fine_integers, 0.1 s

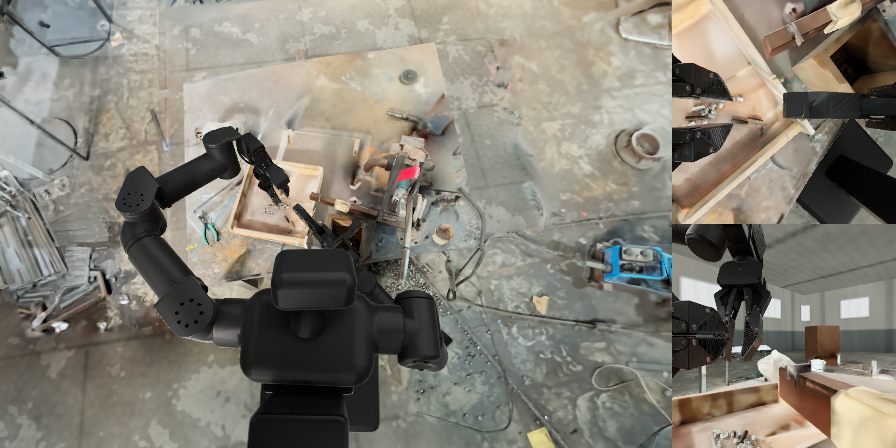R 378 96 208, 70 71 -1, -1 -1 -100, 3. L 428 159 186, -24 -24 -94, -72 70 0, 26. Camera 1 -44 1254, 30 1 -95, 6 -100 1
37845,9622,20770,-14932,6169,-6074,344,42833,15890,18636,10989,-25902,1915,2633

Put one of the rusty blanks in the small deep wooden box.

35917,6220,20680,-15220,6285,-6008,0,43016,16340,17531,11164,-26032,1787,2639
